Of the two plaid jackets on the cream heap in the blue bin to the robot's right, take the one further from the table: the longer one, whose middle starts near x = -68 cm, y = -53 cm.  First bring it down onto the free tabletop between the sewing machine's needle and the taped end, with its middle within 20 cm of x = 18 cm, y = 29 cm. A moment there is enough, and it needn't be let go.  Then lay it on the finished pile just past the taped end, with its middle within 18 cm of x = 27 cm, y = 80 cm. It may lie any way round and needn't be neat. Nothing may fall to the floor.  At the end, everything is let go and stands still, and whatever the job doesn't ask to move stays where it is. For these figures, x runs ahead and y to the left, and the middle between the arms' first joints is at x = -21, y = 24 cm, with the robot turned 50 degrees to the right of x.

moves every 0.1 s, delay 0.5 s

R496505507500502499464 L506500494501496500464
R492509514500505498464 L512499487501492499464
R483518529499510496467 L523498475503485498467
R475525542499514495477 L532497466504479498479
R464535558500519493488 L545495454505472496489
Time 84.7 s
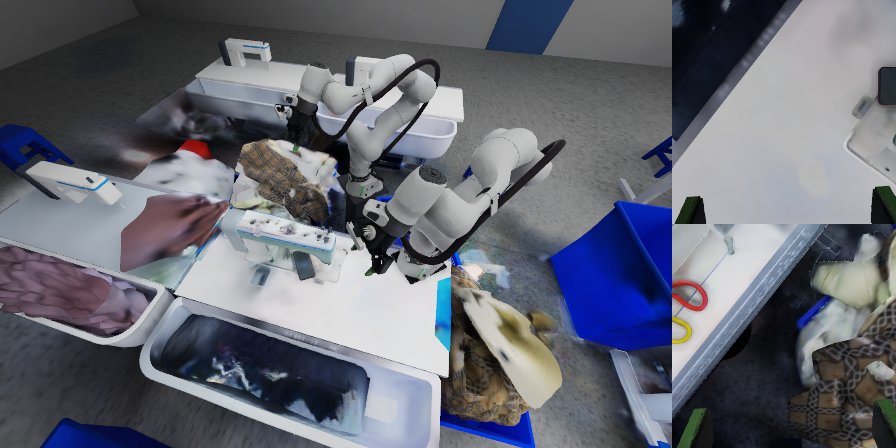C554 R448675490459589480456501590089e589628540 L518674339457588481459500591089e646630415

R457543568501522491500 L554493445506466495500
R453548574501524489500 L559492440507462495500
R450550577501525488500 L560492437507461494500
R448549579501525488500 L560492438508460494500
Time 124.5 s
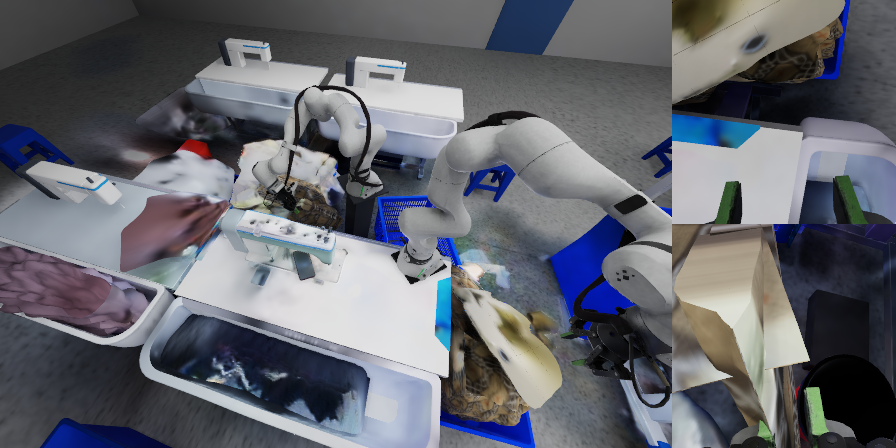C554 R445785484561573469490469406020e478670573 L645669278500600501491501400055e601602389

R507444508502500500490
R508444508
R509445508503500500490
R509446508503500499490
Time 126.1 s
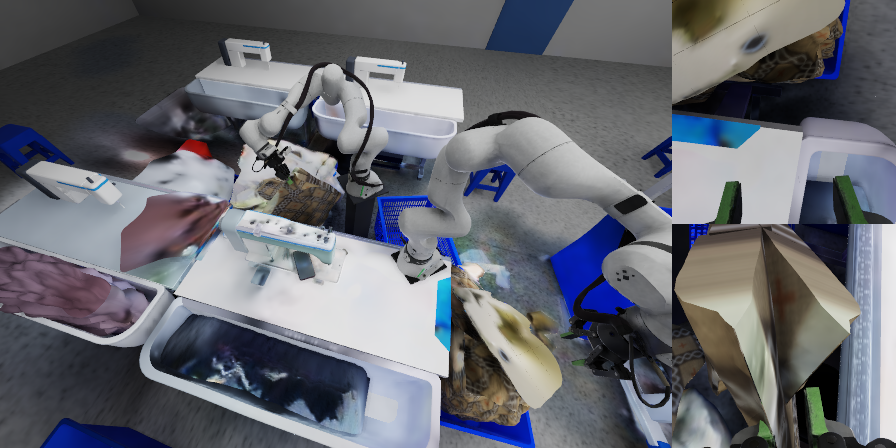C554 R443724491559575469491468406020e498645578 L645669278500600501491501400055e601602389

R498433497e506465475
R498433496e505465474
R498432495
R498433493500499500490
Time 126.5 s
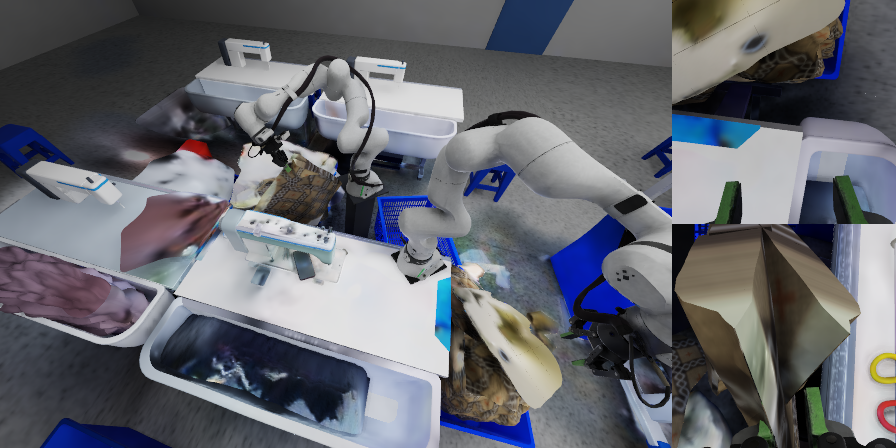C554 R442704493559575470492468405020e502640576 L645669278500600501491501400055e601602389

R498433490497498502490
R498434488493497504490
R498435486489495505490
R499436485487494506490
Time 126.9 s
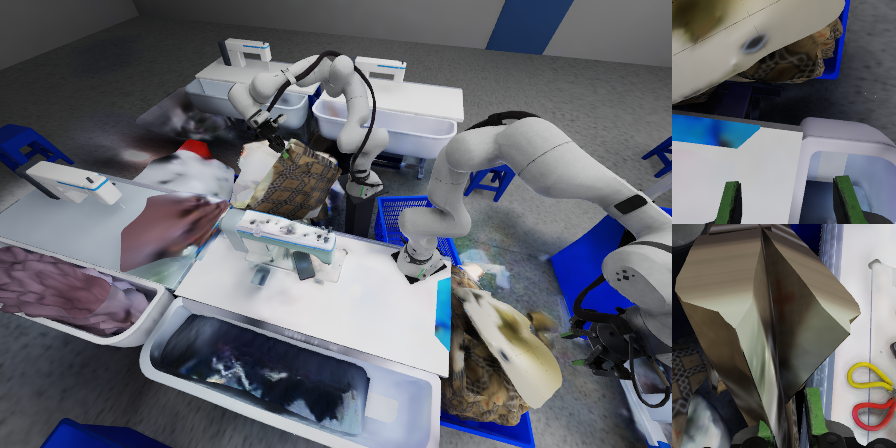C554 R442684494559575469492468406020e504635574 L645669278500600501491501400055e601602389

R500437484485493507490
R501437482484492507490
R501437481483492507490
R503437478482491507490
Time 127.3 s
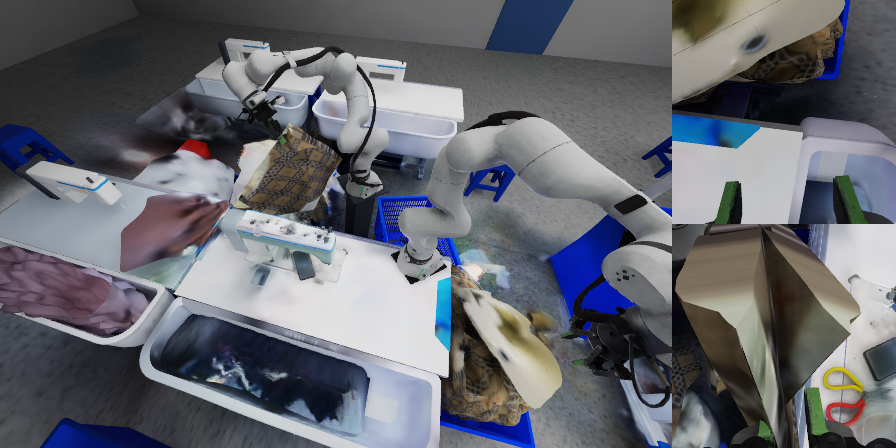C554 R442666493557576467496463407020e505632571 L645669278500600501491501400055e601602389

R504438474482491507490
R506441468482490507490
R509444463482490506490e480503492
R513448456483490506490e480504492
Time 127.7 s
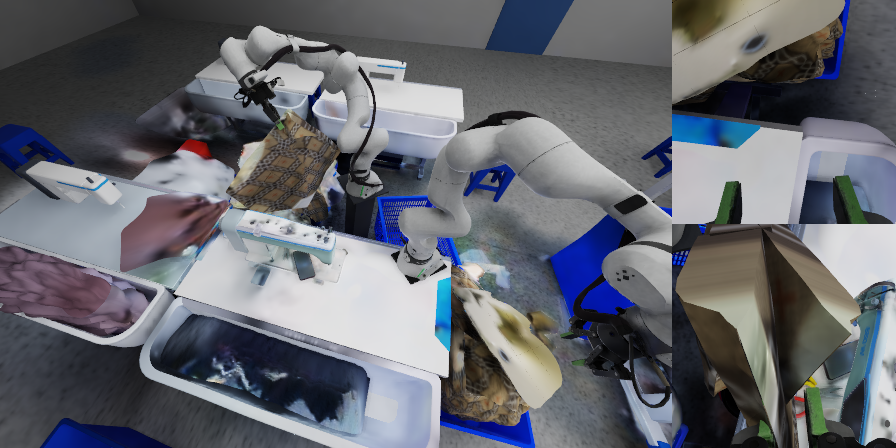C554 R443648491552576460505451413020e506631571 L645669278500600501491501400055e601602389

R516450450483491506490
R517457445485493504490
R518463444487495503490
R517470445489496501490
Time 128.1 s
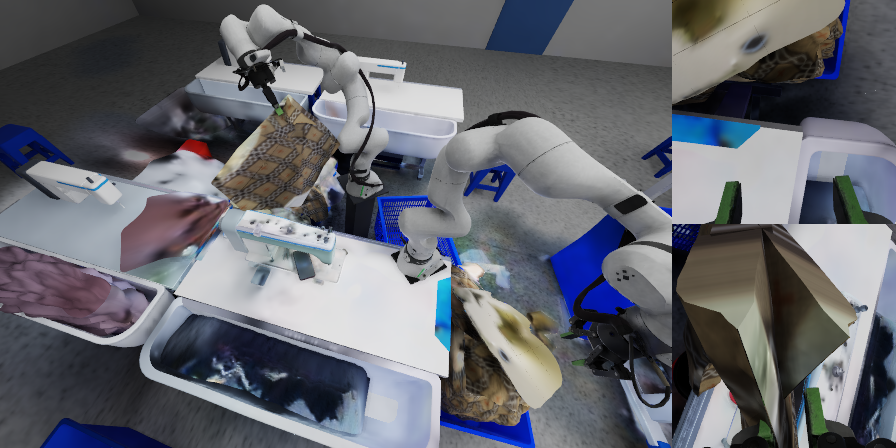C554 R446631487549573453516439422020e505631570 L645669278500600501491501400055e601602389

R513479454492497500490e489498491
R512485457494498499490e490499492
R511488459494499498490
R510489461494499498490
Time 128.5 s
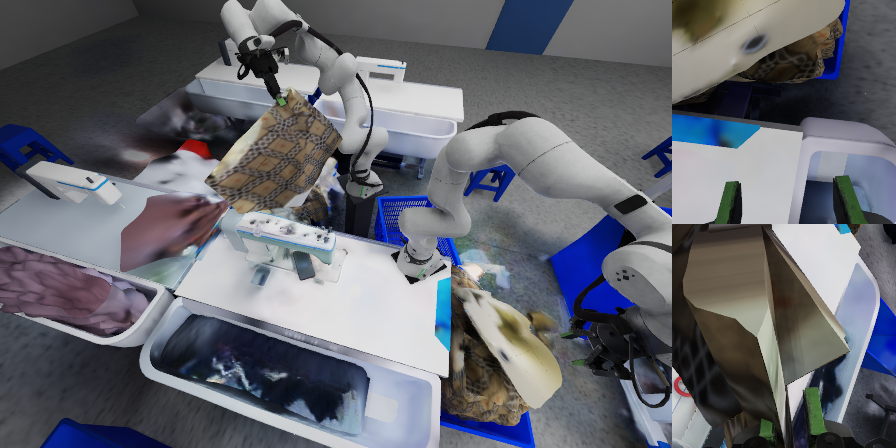C554 R452618476548570447528431433019e502631569 L645669278500600501491501400055e601602389

R510490463494499498490
R509491466495499498490
R508491468495500498490
R508492469496500497490
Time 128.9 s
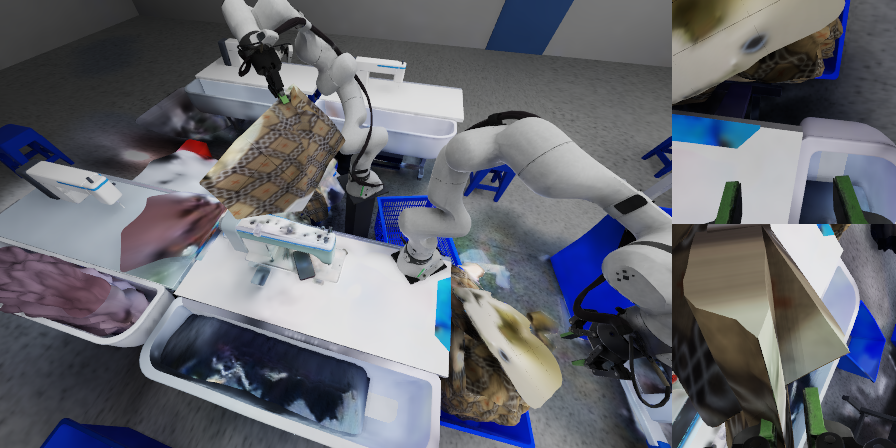C554 R456614470547570446531429437019e500631568 L645669278500600501491501400055e601602389

R508492470496500497490
R507492470496500497490
R507492470496500497490
R505492472496500497490
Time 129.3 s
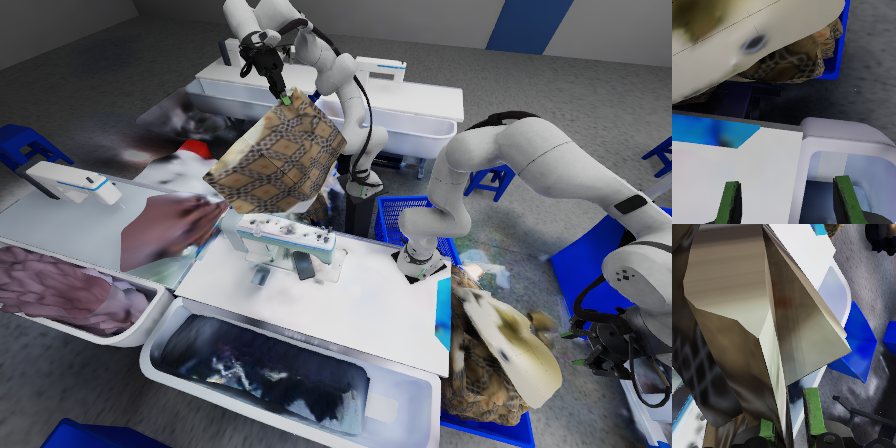C554 R458613466547569445533428439019e500631568 L645669278500600501491501400055e601602389

R504493475496500497490
R503494476497500497490
R503494477497500497490
R503494477497500497490
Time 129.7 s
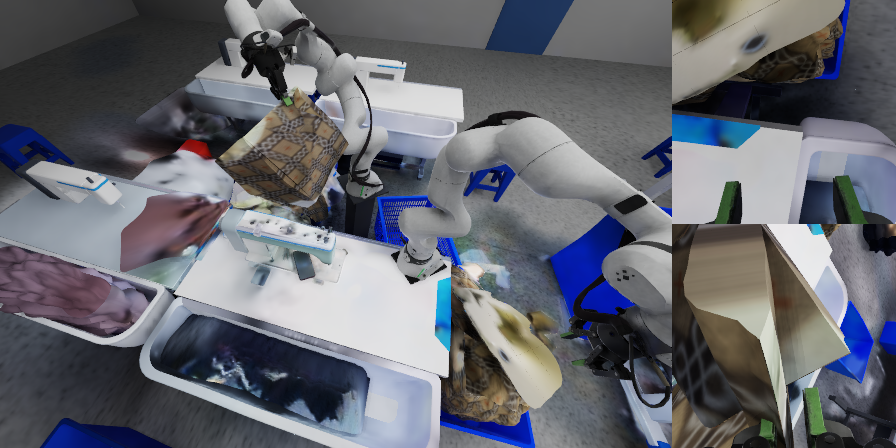C554 R460613463547569445534428440019e500631568 L645669278500600501491501400055e601602389

R502494478497500497490
R501496481498501497490
R499498487
R498500493
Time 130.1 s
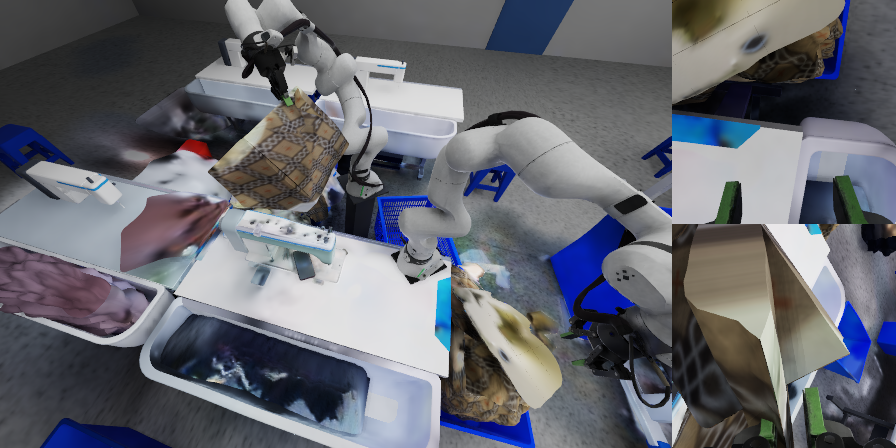C554 R460612463547569444534428440019e499631567 L645669278500600501491501400055e601602389

R497501498
R497501500
R498501500
R498500501
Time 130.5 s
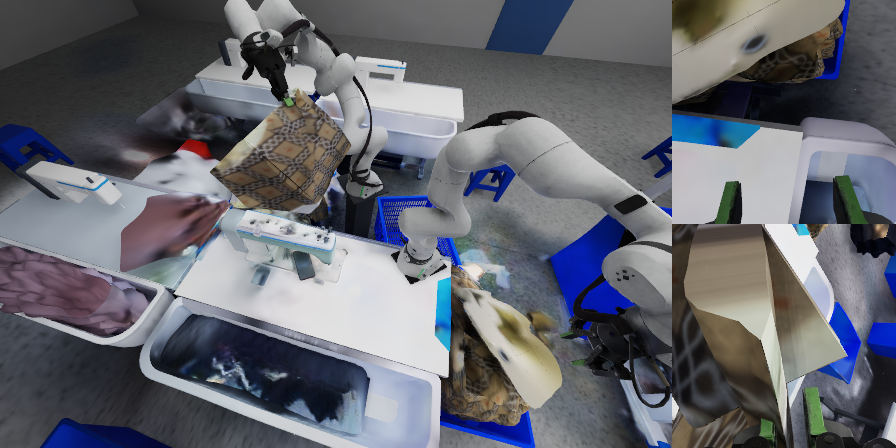C554 R461611458549565442532425442019e499631567 L645669278500600501491501400055e601602389

R498500501
R498500502
R499499502
R499499501
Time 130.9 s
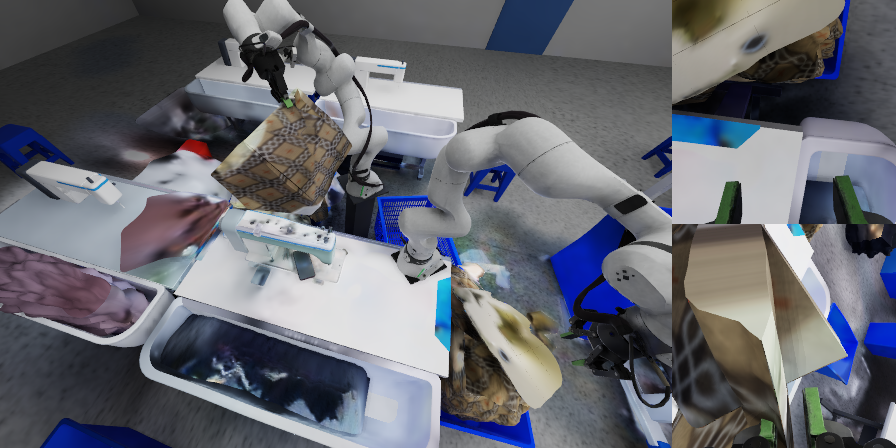C554 R461611457549565442531425442019e498631566 L645669278500600501491501400055e601602389

hold
hold
hold
hold
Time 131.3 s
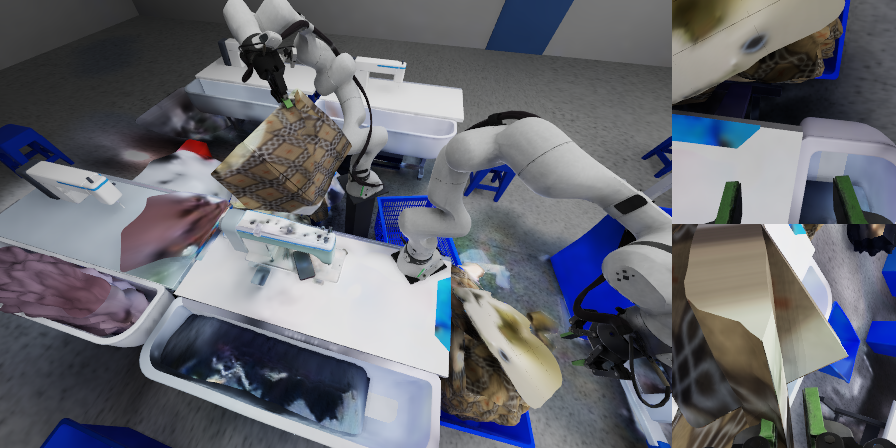C554 R461611457549565442531425441019e499630566 L645669278500600501491501400055e601602389

hold
hold
hold
hold
hold
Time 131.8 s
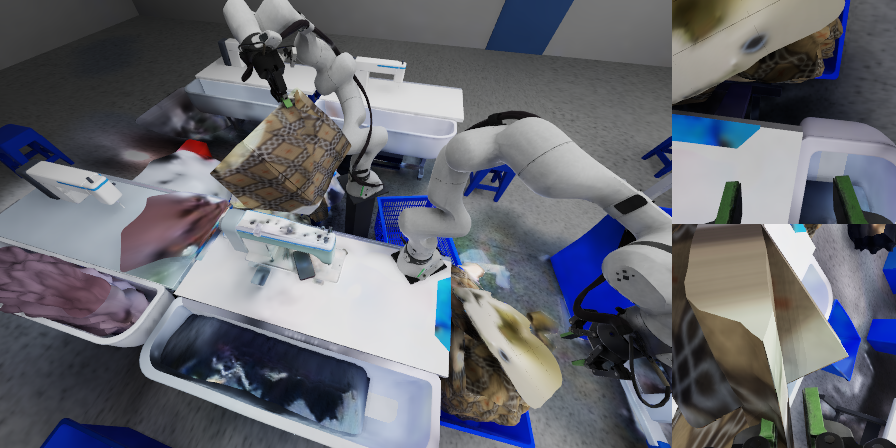C554 R460611457548566442531425441019e499630566 L645669278500600501491501400055e601602389

R501496501
R502491502
R504482502
R506475503
R509465502
R511457501
R513456493
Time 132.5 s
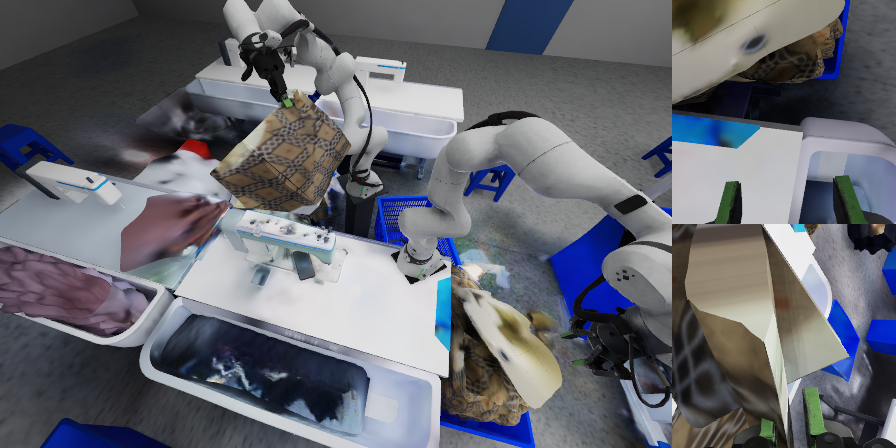C554 R460610457548565441531425442019e499629565 L645669278500600501491501400055e601602389

R513457484
R513469471
R512480462503501499490
R511488459502502499490
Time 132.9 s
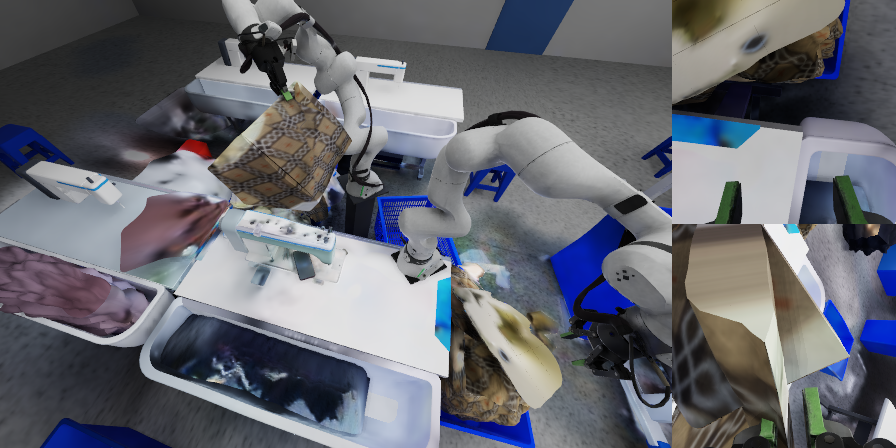C554 R462600458548565441532424443019e499626561 L645669278500600501491501400055e601602389

R508493456501503498490
R506495454500504498490
R506497453500504498490
R503498466500504497490
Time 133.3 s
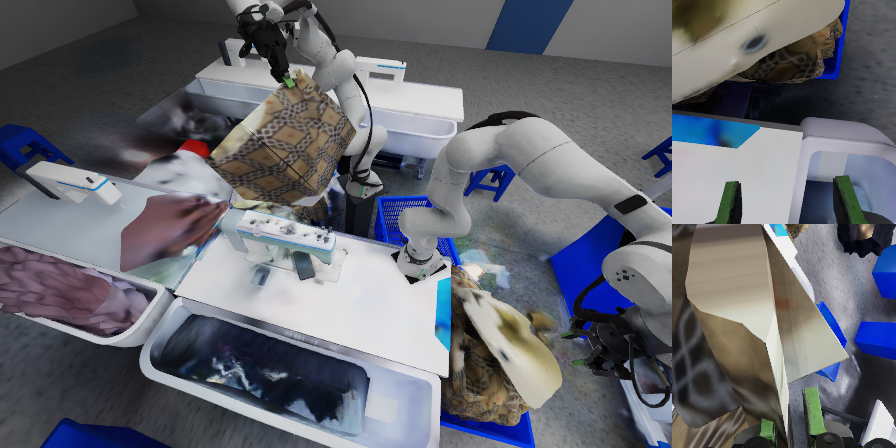C554 R466592451549566442534425443018e498622555 L645669278500600501491501400055e601602389

R504499465500503497490
R505499462500503497490
R507498456500503497490
R505498465500503497490e491498484
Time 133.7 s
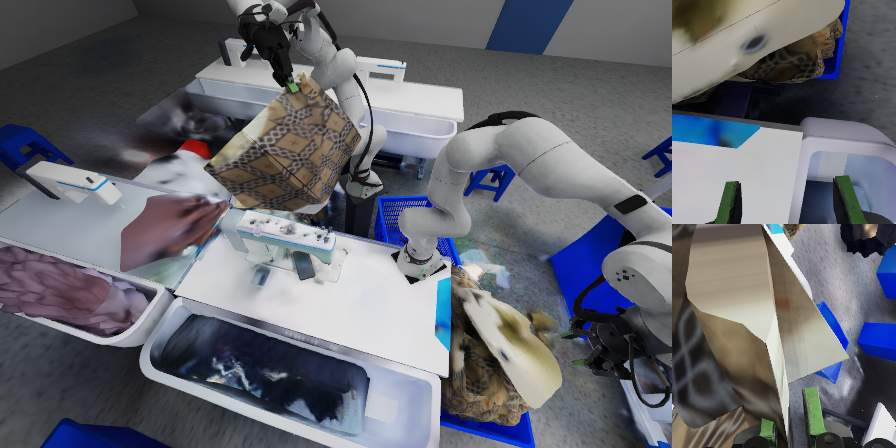C554 R470590436547567442534426442018e498618548 L645669278500600501491501400055e601602389

R506498463500504497490e492498482
R505497462500504497490
R505497457500504497490
R503497467500503498490
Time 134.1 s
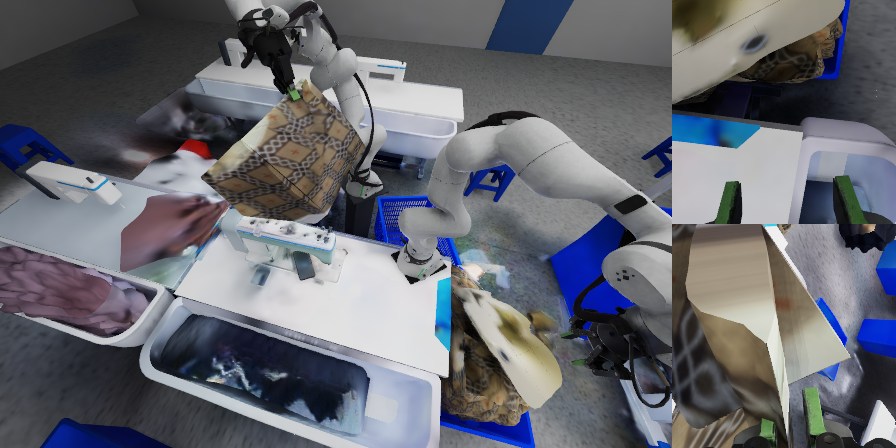C554 R473591425547567442534426442018e497616543 L645669278500600501491501400055e601602389

R505497464500503498490
R507497462500504498490
R509498456500504497490
R507499465500504497490
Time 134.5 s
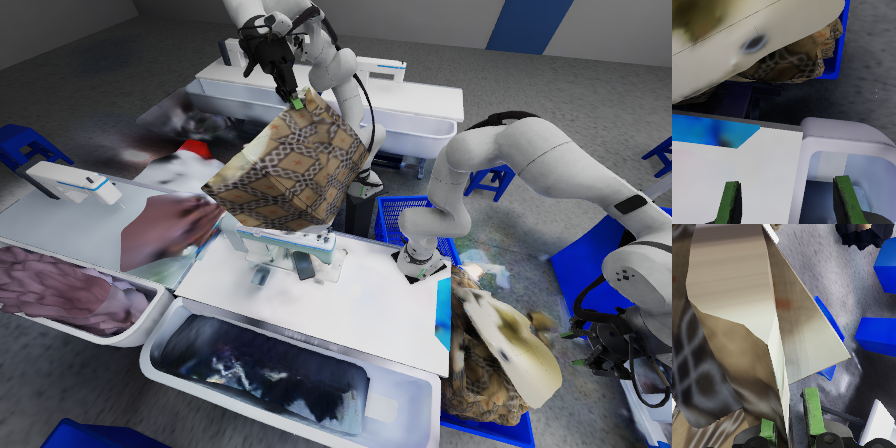C554 R475591415547566442533426442018e497614537 L645669278500600501491501400055e601602389

R508501464500504497490
R509503463500504498490
R511504459500504497490
R509503467500504497490
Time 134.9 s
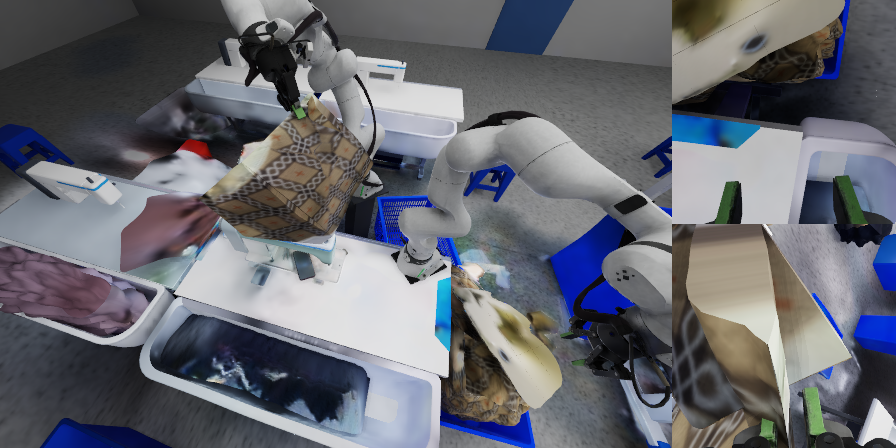C554 R478592403546566441533426442018e497612530 L645669278500600501491501400055e601602389

R511505466500504497490
R513507465500504497490
R515510461500504497490
R512510469501503497490
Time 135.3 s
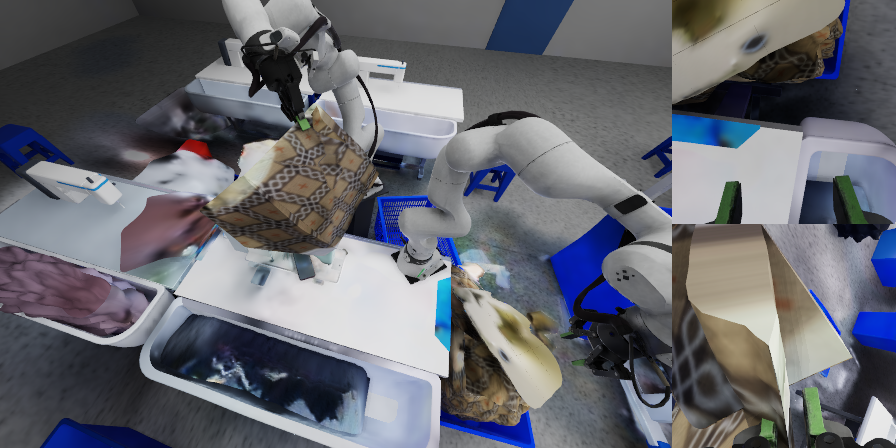C554 R481593393545566441532426441018e498611525 L645669278500600501491500400055e601602389

R514514468501503497490
R516516467501503497490
R519519463500504496490
R515516471500503496490e496502490
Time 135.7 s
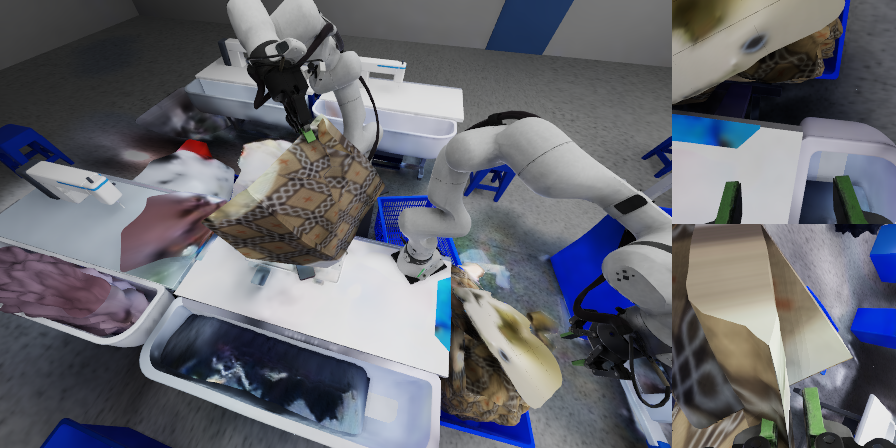C554 R486596382544566440532426441018e500609519 L645669278500600501491501400055e601602389

R517519471501503496490e496502490
R519520470501503496490
R522524466501503496490
R517520473501503496490
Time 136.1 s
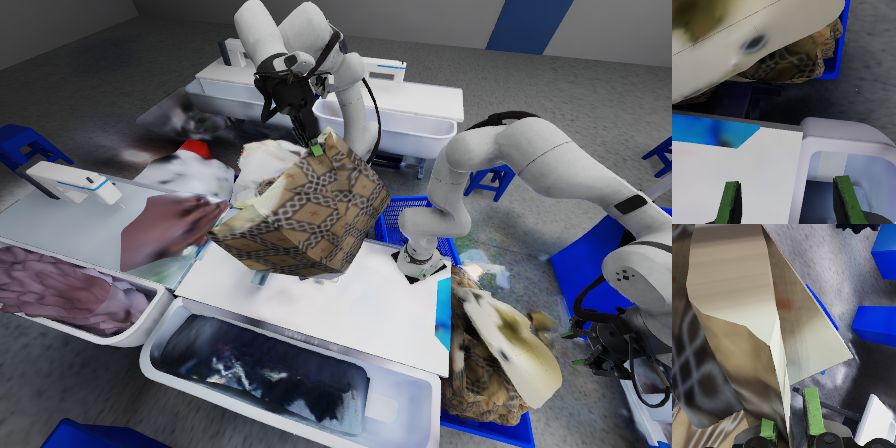C554 R491599374543567439531426441018e502608515 L645669278500600501491500400055e601602389

R520522474501503496490
R523523474501504496490
R527526471500504496490
R522522476501503496490
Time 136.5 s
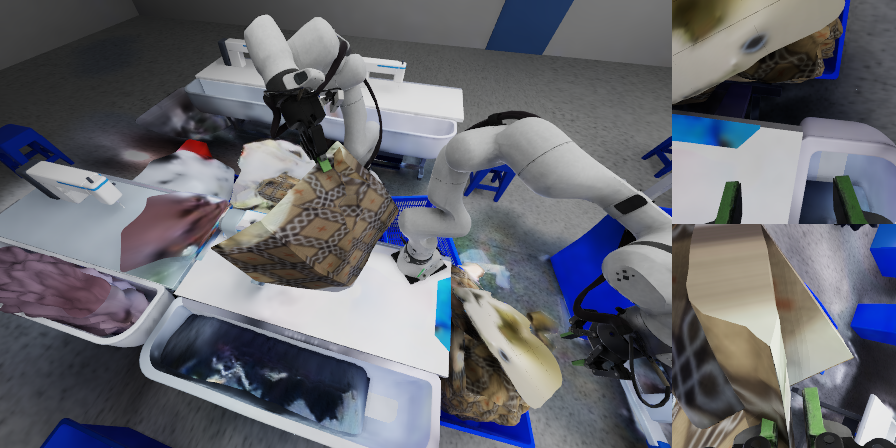C554 R496604365543567439531426440018e503608511 L645669278500600501491500400055e601602389

R524525477501503497490
R526526478501503496490
R531529476501503496490
R536532477501502496490
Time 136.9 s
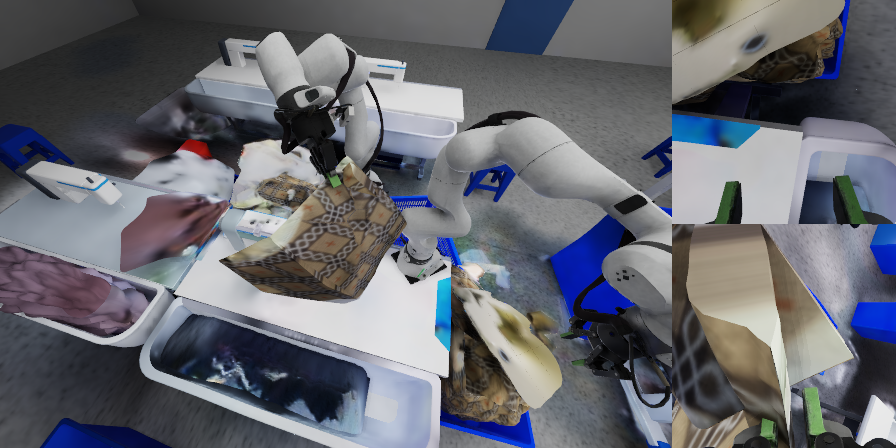C554 R502609358542566438530425440018e505607508 L645669278500600501491500400055e601602389

R538533478501502496490
R538533480501502497490
R538533483501502497490
R539534485501502496490
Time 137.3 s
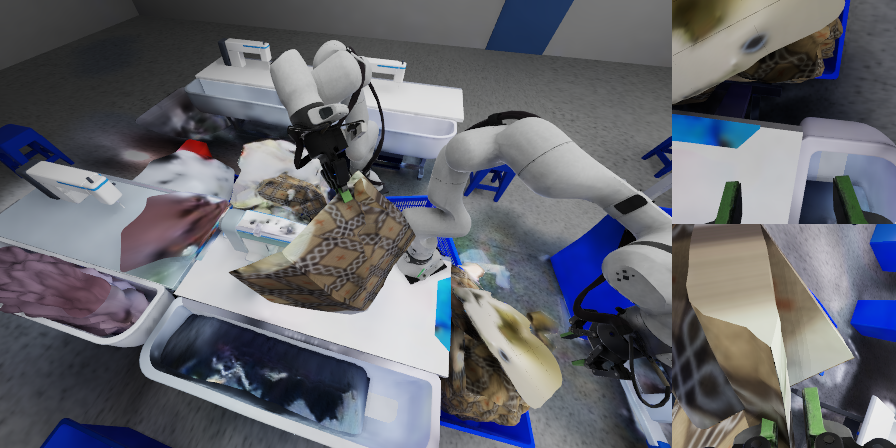C554 R511616350541566438529425440018e508606504 L645669278500600501491500400055e601602389

R540533487501502496490
R541534488502502496490
R542534489502501496490e500501493
R542533490501501497490e500501492
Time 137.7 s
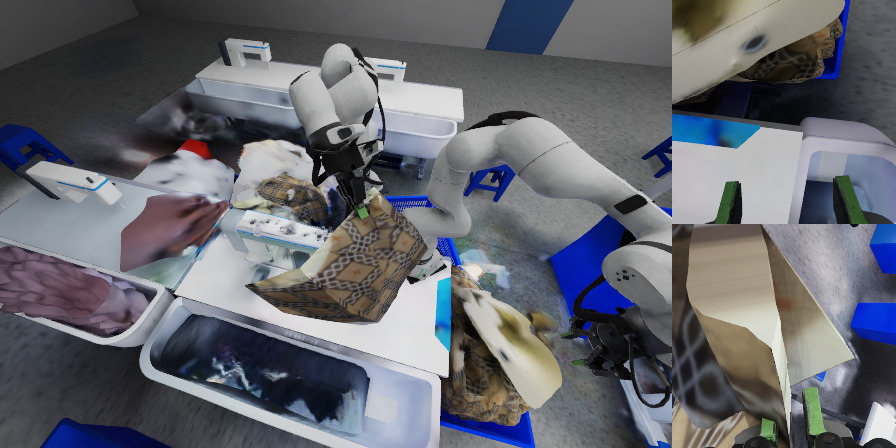C554 R520623345541566437529425440018e511606502 L645669278500600501491500400055e601602389

R543533491501501496490
R543535492501501496490
R539533493501501496490
R537534493502502497490
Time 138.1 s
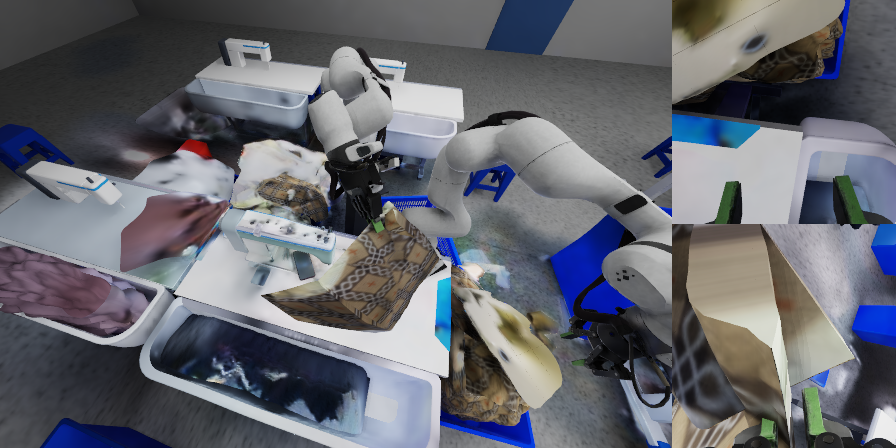C554 R532633340541566437529426440018e515605500 L645669278500600501491500400055e601602389

R536536494502501497490
R528528496501501497490
R525529498
R523529499
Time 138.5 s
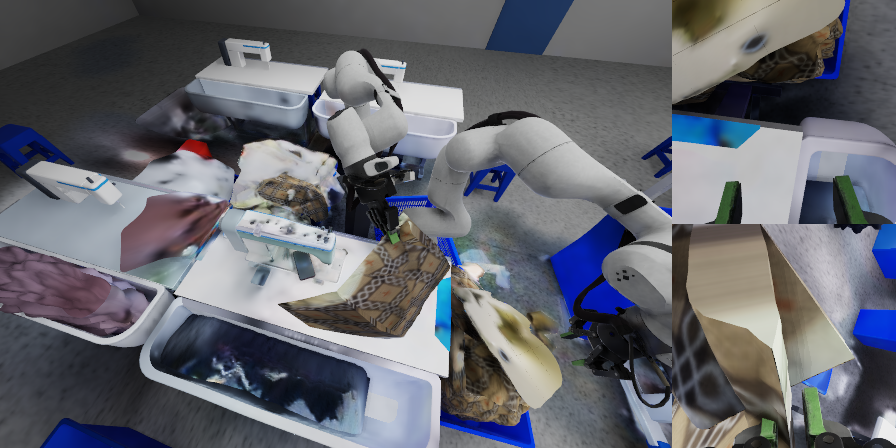C554 R543641338541566437528425440018e518605497 L645669278500600501491500400055e601602389

R522531499501500497490
R519526500502499498490
R519525501502499498490
R518523501
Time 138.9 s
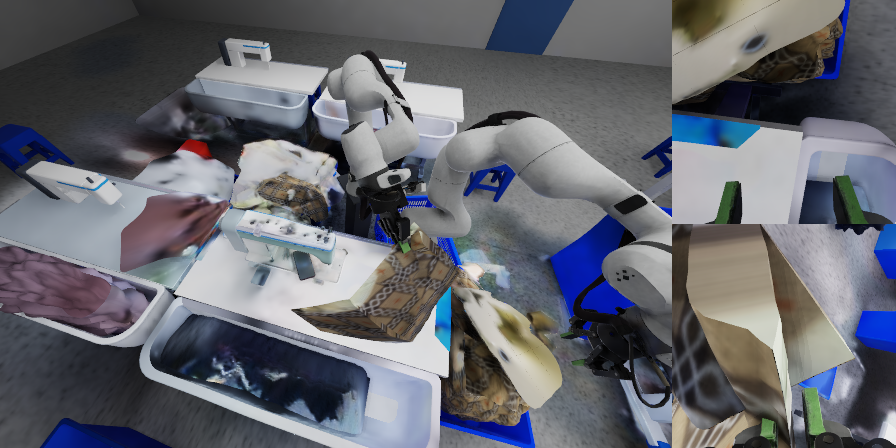C554 R549647336541566437527425440018e520605495 L645669278500600501491500400055e601602389

R518524502
R518524502501499497490
R517523503501499497490
R517522503502499497490
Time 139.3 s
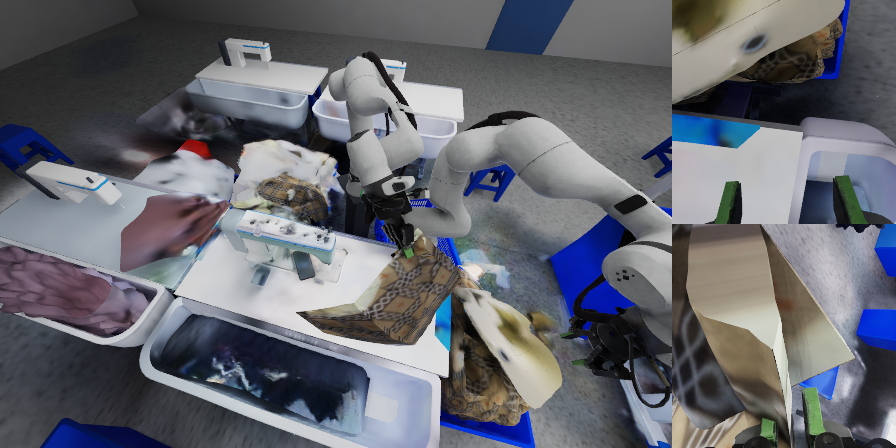C554 R552652335540566437527425439018e521605493 L645669278500600501491500400055e601602389

R518522503502498497490
R518523503502498497490
R517521503502498497490
R516519504502498496490
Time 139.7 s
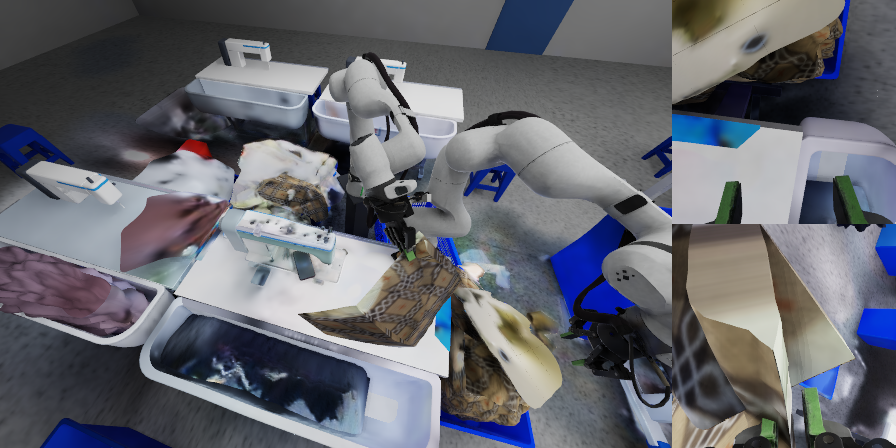C554 R553654334540566436527425440018e522606492 L645669278500600501491500400055e601602389

R515517504502498496490
R515516504502498496490
R515516504502498496490
R515516504502498496490
